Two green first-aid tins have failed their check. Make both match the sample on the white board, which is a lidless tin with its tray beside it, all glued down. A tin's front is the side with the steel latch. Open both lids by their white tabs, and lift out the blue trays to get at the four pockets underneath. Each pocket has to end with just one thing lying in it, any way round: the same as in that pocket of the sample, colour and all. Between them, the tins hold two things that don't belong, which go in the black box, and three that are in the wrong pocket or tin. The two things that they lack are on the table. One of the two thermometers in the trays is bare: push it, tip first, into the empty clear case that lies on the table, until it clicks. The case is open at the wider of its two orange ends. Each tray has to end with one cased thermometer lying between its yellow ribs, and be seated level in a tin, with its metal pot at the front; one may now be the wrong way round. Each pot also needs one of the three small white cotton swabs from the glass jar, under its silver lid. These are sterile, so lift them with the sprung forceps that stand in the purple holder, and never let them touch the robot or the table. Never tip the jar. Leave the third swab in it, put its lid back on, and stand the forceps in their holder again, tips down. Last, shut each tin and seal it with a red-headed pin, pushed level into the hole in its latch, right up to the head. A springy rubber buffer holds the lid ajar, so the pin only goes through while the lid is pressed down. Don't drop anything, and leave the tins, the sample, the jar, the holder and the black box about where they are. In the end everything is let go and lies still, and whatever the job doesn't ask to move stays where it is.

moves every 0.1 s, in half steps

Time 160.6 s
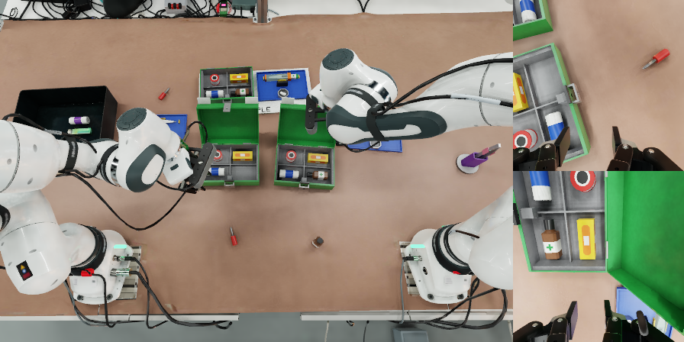C570 R570726359522597491510507599033e621593293 L460731324531595490467501406050e376588277

R656522558510496526500 L578518454490512482500
R648546566510496524500 L584518456490512484500
R642560574510498524500 L588518460490512484500
R634564578510498522500 L614520452488516478500
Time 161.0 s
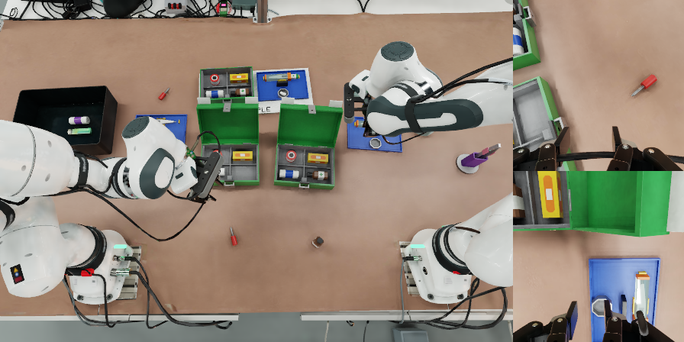C570 R592731370510599496509503600033e631591292 L470732315540590484461501408050e381588279

R624564580508498522500 L640524440484520472500
R592570564506500518500 L662528430480524468500
R562578550504500512500 L676532432478526468500
R530574530 L682534438478526468500
